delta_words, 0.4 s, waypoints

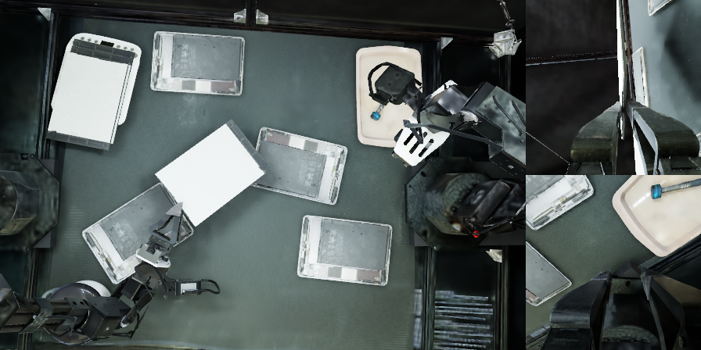R 307 676 118, 1 100 0, 65 0 76, 26. L -121 739 -12, 50 11 86, -7 99 -9, 3. Camera 840, 6 100 7, 100 -6 0

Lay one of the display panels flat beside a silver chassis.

R right 0 tipaway 0 open 1 L right 154 up 3 near 65 cw 28 tipright 1 close 3
